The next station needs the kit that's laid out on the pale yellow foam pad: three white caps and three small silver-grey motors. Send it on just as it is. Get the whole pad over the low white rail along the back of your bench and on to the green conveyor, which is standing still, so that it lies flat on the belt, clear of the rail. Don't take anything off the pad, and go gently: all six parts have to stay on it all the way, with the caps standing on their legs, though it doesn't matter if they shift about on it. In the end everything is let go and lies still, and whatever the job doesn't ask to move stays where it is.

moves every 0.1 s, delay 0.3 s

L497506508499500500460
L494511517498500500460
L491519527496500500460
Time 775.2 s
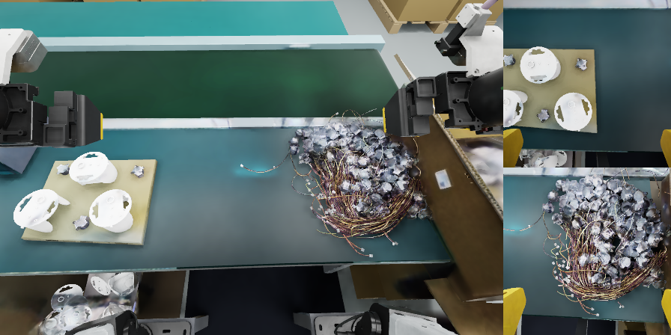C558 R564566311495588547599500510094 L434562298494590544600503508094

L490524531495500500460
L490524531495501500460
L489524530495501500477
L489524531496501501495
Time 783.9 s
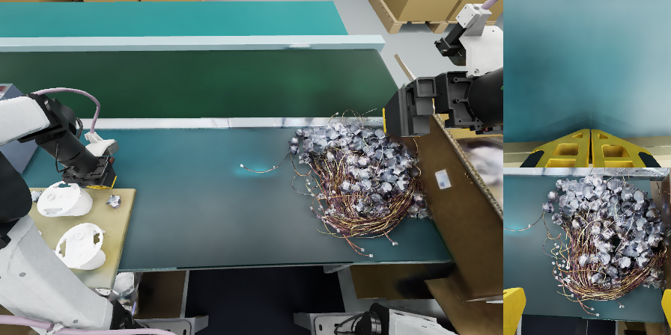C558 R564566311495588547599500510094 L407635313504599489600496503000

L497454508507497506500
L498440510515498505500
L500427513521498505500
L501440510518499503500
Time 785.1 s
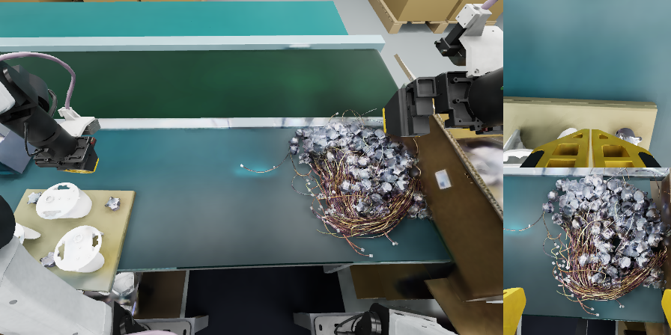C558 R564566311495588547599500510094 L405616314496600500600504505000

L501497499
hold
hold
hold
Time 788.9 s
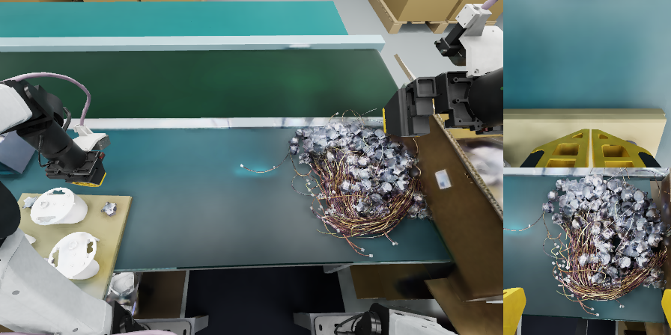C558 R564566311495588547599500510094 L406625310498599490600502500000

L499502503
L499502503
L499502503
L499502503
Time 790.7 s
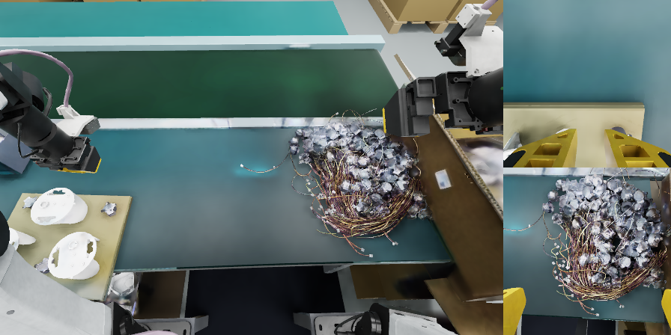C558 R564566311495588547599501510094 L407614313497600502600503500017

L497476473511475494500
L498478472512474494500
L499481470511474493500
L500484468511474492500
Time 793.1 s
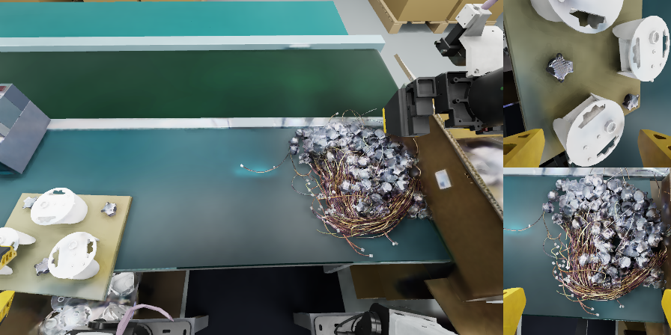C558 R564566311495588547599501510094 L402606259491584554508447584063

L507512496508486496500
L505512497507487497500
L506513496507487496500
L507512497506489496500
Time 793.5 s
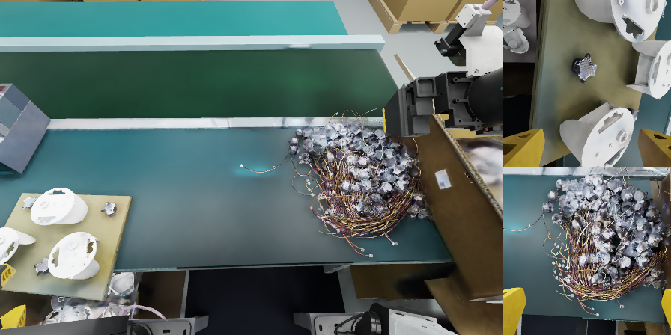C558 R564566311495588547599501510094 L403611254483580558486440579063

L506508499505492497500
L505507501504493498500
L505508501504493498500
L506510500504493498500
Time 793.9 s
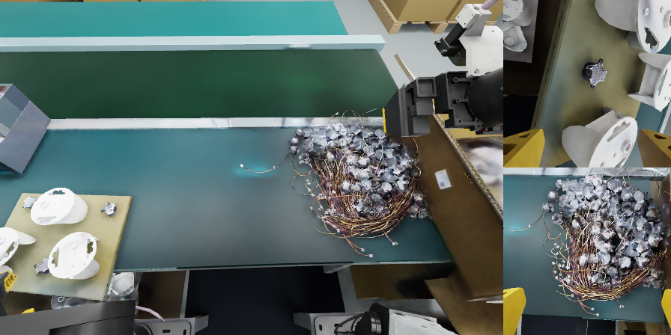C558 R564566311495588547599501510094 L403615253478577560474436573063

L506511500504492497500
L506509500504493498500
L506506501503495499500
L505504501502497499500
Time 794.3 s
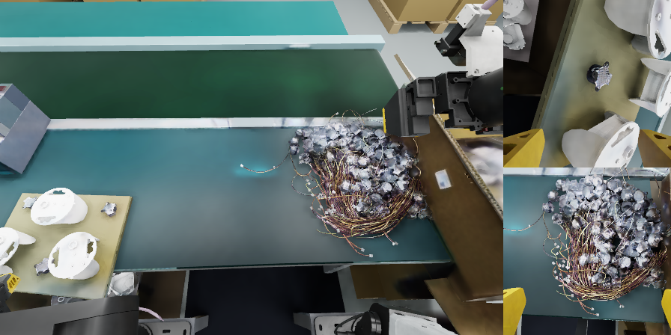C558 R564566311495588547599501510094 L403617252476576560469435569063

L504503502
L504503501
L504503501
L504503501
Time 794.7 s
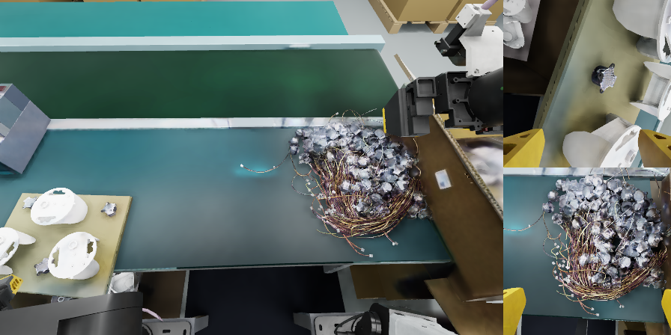C558 R564566311495588547599501510094 L404618252475575561466434567063

L503502501
L502500501
hold
hold
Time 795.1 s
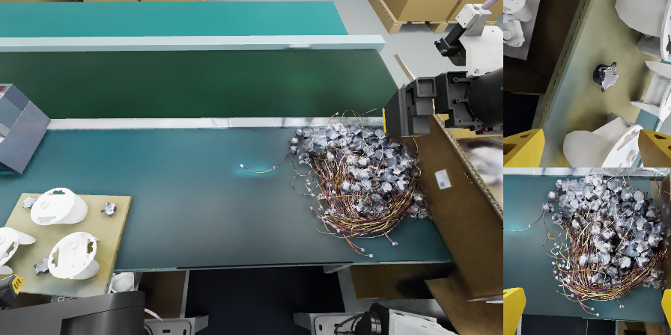C558 R564566311495588547599501510094 L404619253475575561465434567063

hold
hold
L500509500502501501500
L501517500503503502500
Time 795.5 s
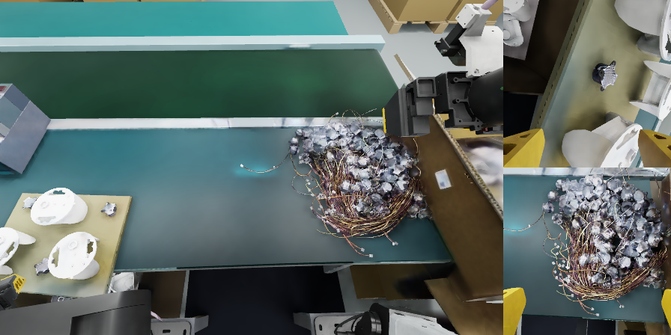C558 R564566311495588547599501510094 L405619253474575561465434566063

L503523501505505501500
L504523502507506502500
L503520503510506504500
L503517504512507506500
L503514505513506507500
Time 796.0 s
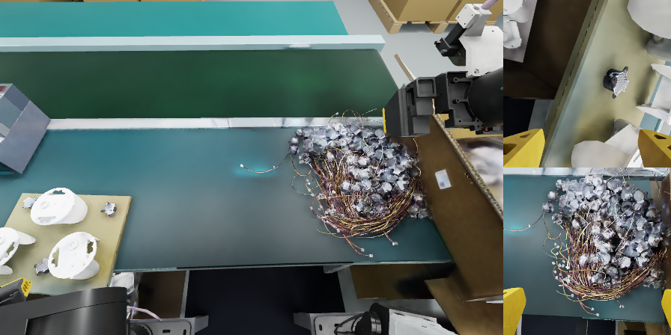C558 R564566311495588547599501510094 L404624252473572564466431564063

L502512505514506508500
L500509510517505510500
L498507514518504511500
L499501513515503508500
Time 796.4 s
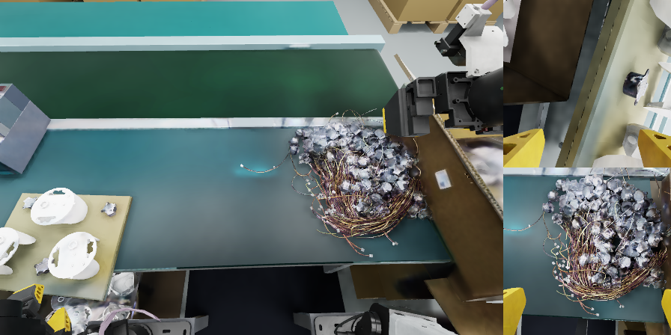C558 R564566311495588547599501510094 L405631252472563572470423556063

L499498513514502505500
L497497512512502505500
L499498513512501503500
L501499514512501501500
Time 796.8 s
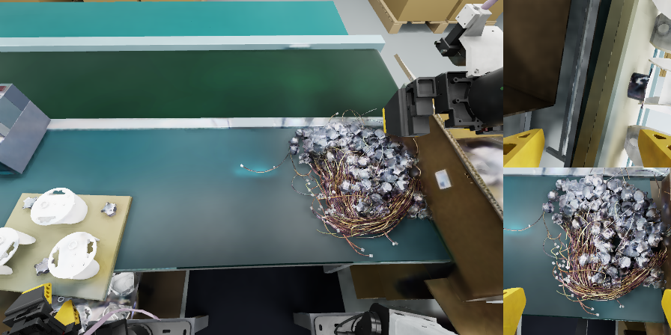C558 R564566311495588547599501510094 L404635254469549581478413545063

L502499515512501500500
L502499515512502498500
L503499513511502496500
L504499510509501495500
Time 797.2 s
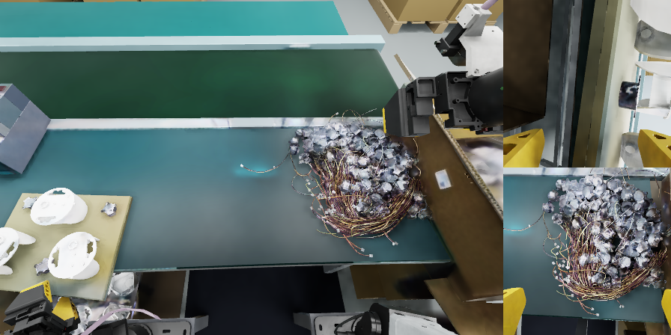C558 R564566311495588547599501510094 L401636256465540585487408538063

L505499507506501495500
L505499506505502495500
L504500505503502497500
L503501504502502498500
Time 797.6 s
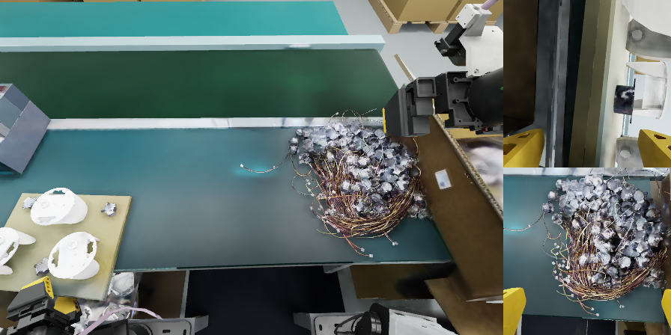C558 R564566311495588547599501510094 L401636258464533587489406531063

L501500503
hold
hold
hold
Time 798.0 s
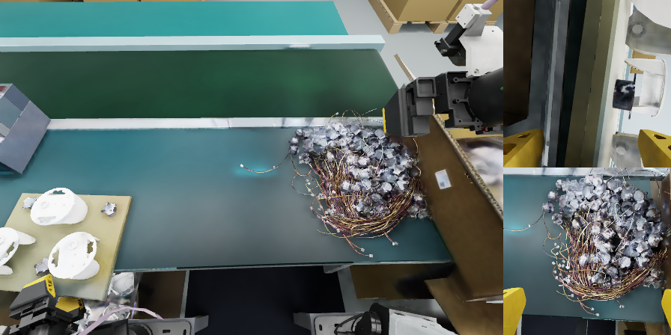C558 R564566311495588547599501510094 L402635259466532588486405528063

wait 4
L499500499500500500492
L499499499500500500492
L499496499501500501484
L500495500501500502484
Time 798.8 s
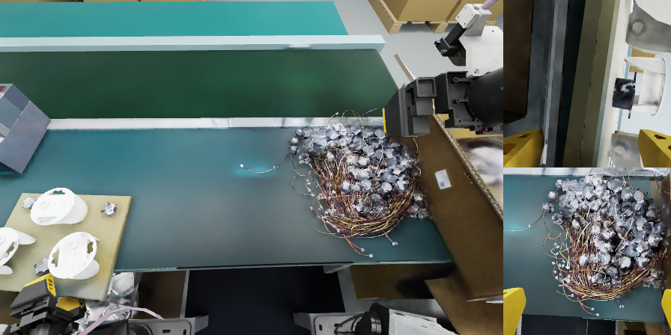C558 R564566311495588547599501510094 L402635260467531589485405528062

L499492499502500503484
L499489499503500503484
L498485498503500505484
L496479499504500507484
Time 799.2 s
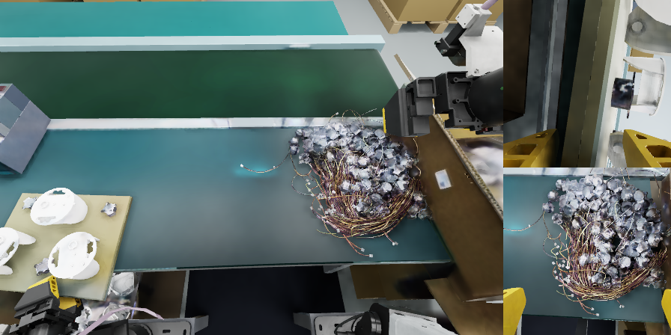C558 R564566311495588547599501510094 L402635260467531589484405527043

L495473498505499508484
L495471498505499507486
L495470498506498505488
L495470498507498505490
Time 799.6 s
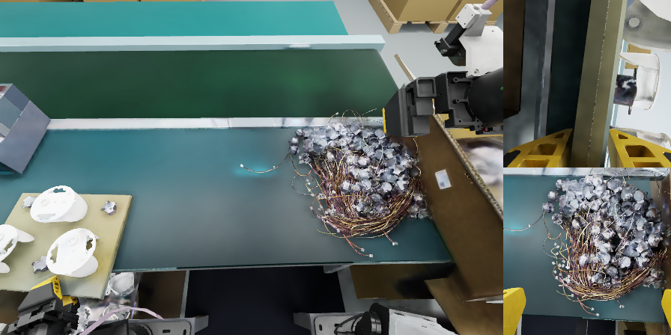C558 R564566311495588547599501510094 L403632261468528591487404525020

L496466500510498504491
L496461502513499504491
L498457507513501502495
L501454513514503500495
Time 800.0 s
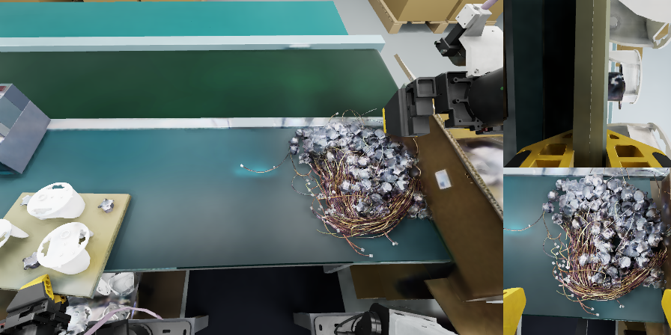C558 R564566311495588547599501510094 L402626261467524591493403523012

L505451521514506498495
L511449527516509492490
L516463522516510488490
L515476513513508490490
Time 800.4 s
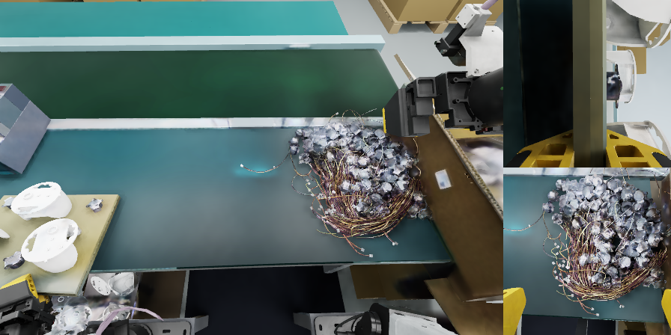C558 R564566311495588547599501510094 L398619261460525588500404527012

L511484506509506495490
L509484505507507500490
L508483505506507504490
L508483505505507506490
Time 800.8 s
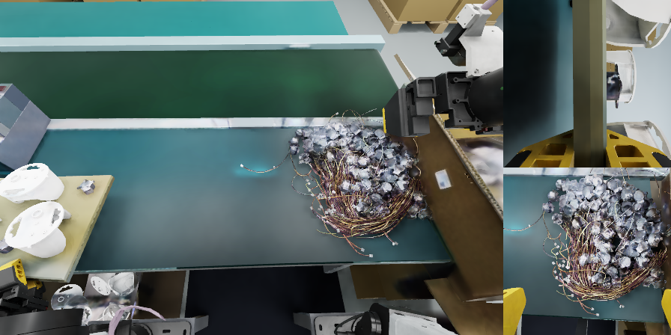C558 R564566311495588547599501510094 L398612266464520591492402518012

L509484505505507505490
L510488505505507503490
L509492504504506502490
L506496503502505501490
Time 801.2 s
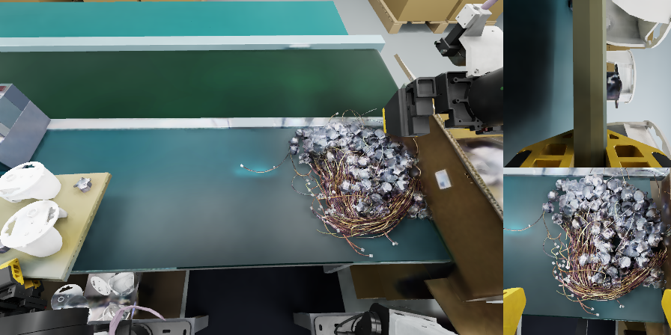C558 R564566311495588547599501510094 L398610266464518591491402516012

L504498501501503501490
hold
L497497499499500504490
L497498499
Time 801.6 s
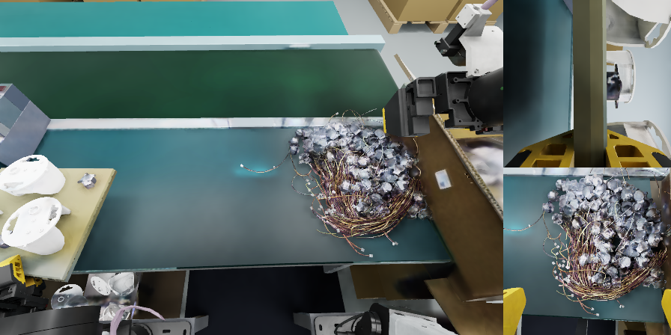C558 R564566311495588547599501510094 L401608267469514594491401512012

L497498499
L497499499
L497499499
L497499499
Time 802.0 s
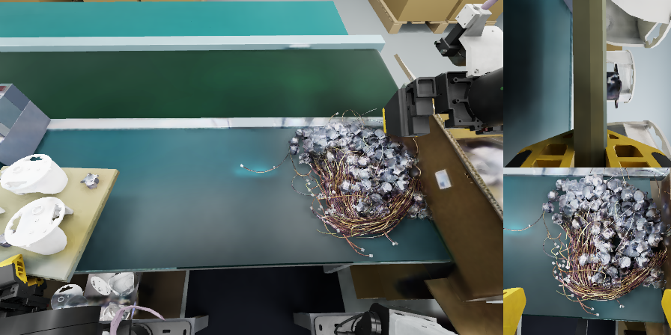C558 R564566311495588547599501510094 L401608267470514594493401513011

L497499499
L497499499
L497499499
L498500499
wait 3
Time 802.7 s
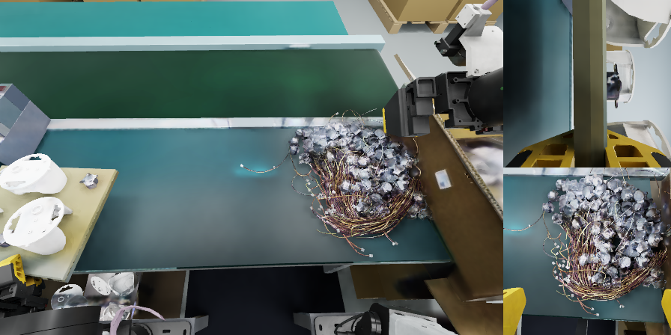C558 R564566311495588547599501510094 L401607267470514594494401513011

L500498506500501499490
L500495512500503499490
L501493523500505497490
L502494531501506493490
L501496536502503491490
L497498538503499489490
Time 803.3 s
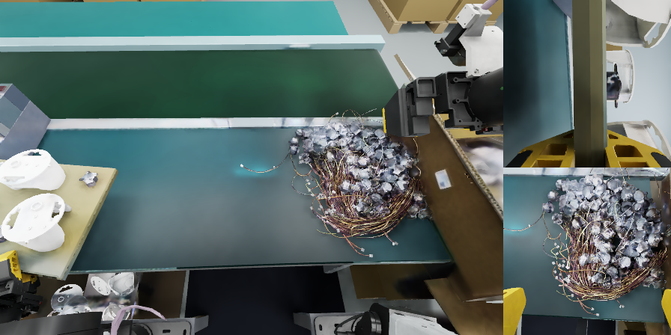C558 R564566311495588547599501510094 L400605269472513595502401514011

L492502531502494487490
L488505530502489486490
L483502532502485490490
L480499535503484493490
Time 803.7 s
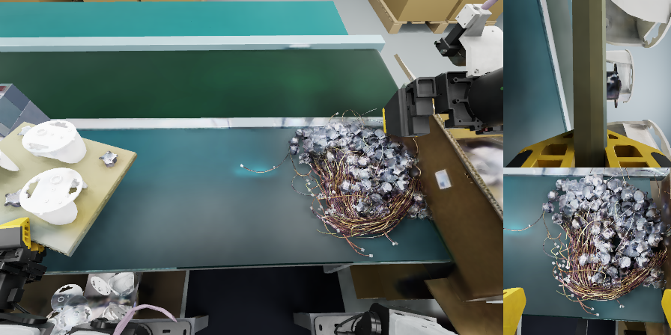C558 R564566311495588547599501510094 L404600281487509599510401510011

L479497536503482494490
L476494537504481497490
L475491537505480499490
L474489538505479500490
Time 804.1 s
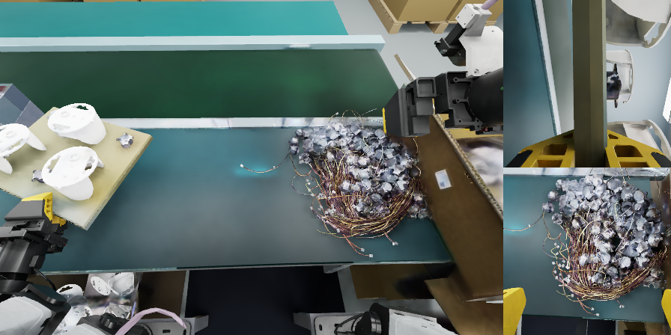C558 R564566311495588547599501510094 L408601295495508600500400508011

L474488538506478500490
L475486537507478501490
L474485537508479502490
L474484538508479502490
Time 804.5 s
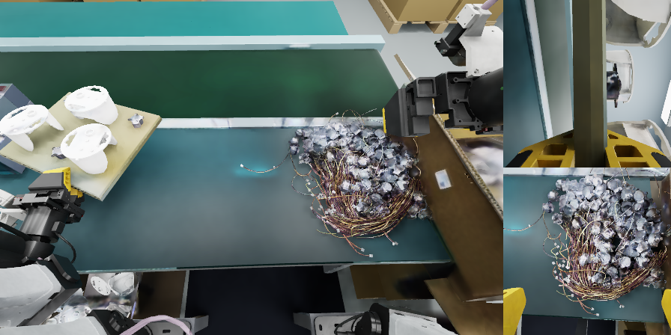C558 R564566311495588547599501510094 L411601310496507600498400507011

L475482538509479502490
L476481538510479502490
L475481538510480502490
L475480537510480502490
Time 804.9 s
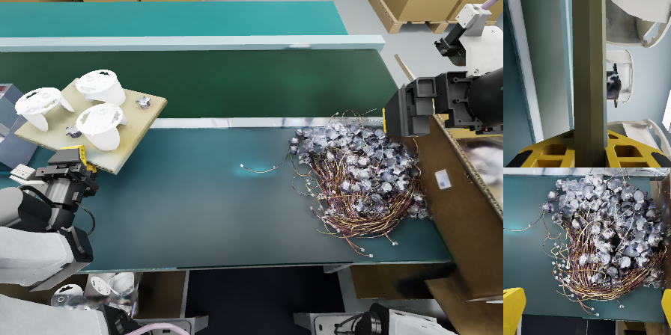C558 R564566311495588547599501510094 L411601323494505600498400505011

L474480537510480501490
L475480538509480501490
L475481538508480500490
L475481537508480500490
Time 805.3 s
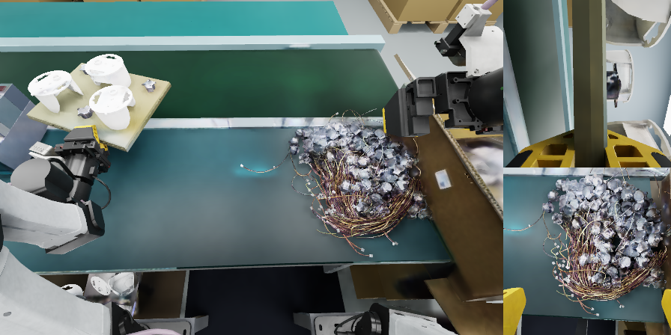C558 R564566311495588547599501510094 L412601339491502600500400502011

L475479537508480501490
L475478537509480502490
L476476538509480502490
L477476538509480502490
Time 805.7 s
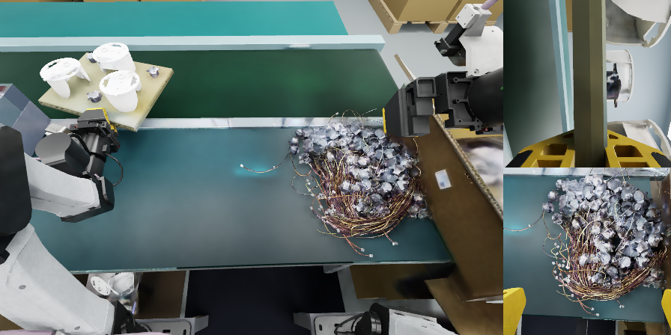C558 R564566311495588547599501510094 L412603354488502599500400502011

L477475537509480502490
L477474537509480502490
L477473537509479502490
L477472537510479502490
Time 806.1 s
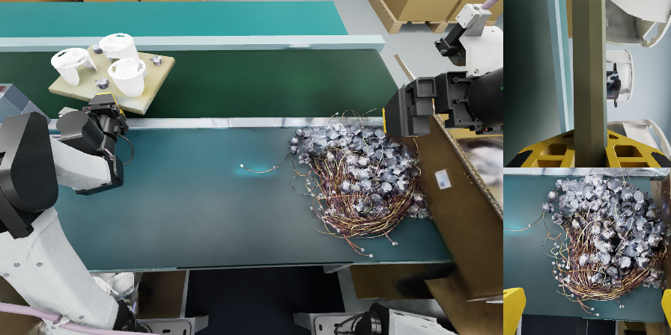C558 R564566311495588547599501510094 L411605369484502599500400502011

L477472537510480503490
L477472537510481502490
L477472535510481502490
L478475534509481502490
